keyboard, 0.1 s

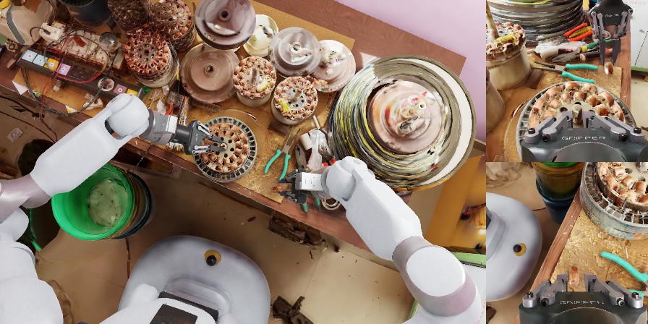R 115 1320 92, -46 89 1, 4 0 100, 23. L -41 1271 202, 76 64 -12, -16 0 -99, 15. Camera 1351, 1 99 12, 100 -1 0

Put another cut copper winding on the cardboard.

R> a6 r18 w1 l1 L> x15
